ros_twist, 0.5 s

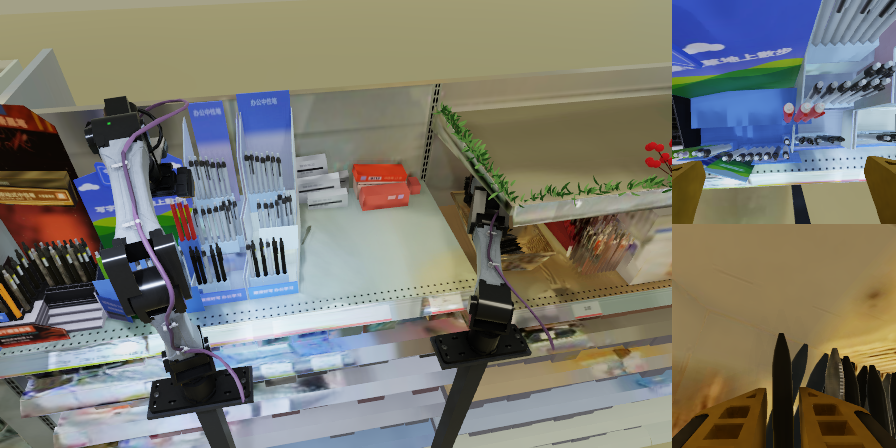R 470 -625 22, -18 -66 -73, -93 -12 34, 14. L 279 347 449, 50 -2 -87, -3 -100 0, 93. Camera -507 117 1004, 74 -13 -66, -18 -98 0

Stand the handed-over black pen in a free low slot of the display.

right_twist: {linear: {x: 0.002, y: 0.000, z: 0.002}, angular: {x: -0.02, y: -0.01, z: 0.00}}
right_gripper: {position: 0.008}
left_twist: {linear: {x: 0.000, y: 0.000, z: 0.000}, angular: {x: 0.00, y: 0.00, z: 0.00}}
left_gripper: {position: 0.093}
